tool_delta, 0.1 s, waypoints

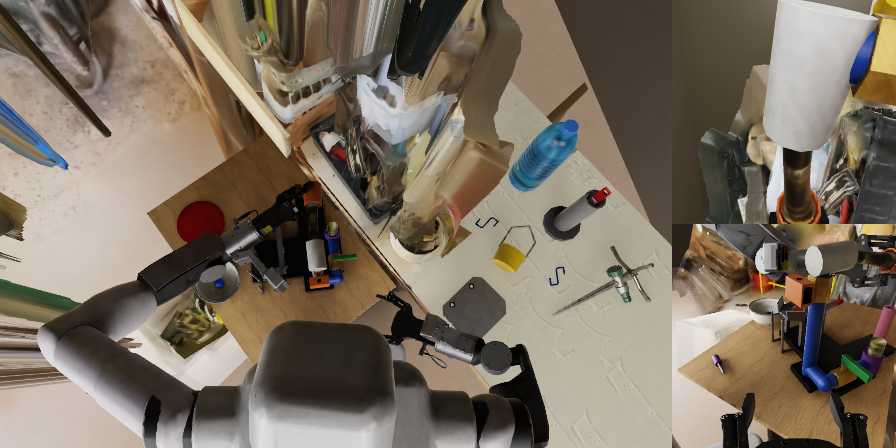R 102 1152 154, -89 26 36, 37 0 93, 70. L -39 1074 403, 83 -16 54, 26 96 -11, 37. Camera 1223, 1 95 30, 100 -1 0

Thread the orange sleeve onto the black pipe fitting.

R500500500499500501500 L511503493496499493463
